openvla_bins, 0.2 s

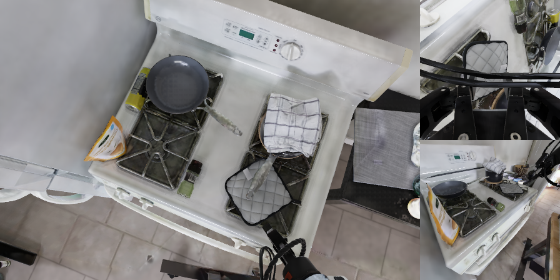R 161 248 766, -33 -43 84, -42 -73 -54, 42. Camera 954, 0 -23 -97

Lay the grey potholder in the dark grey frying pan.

136 129 138 135 123 139 123
